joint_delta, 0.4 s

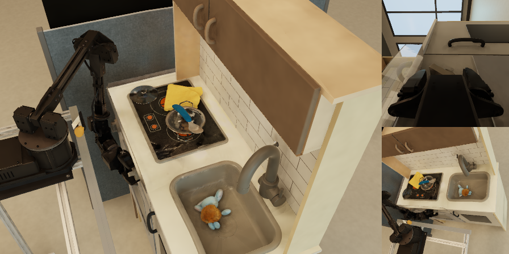R joints 52 81 21 -52 83 -79, 163 -1 3, 27 -96 4, 1 -4 -100, 55. Camera 92 -622 775, 25 66 -71, 93 -36 0

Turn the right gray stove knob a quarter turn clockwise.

R498501506495503507501
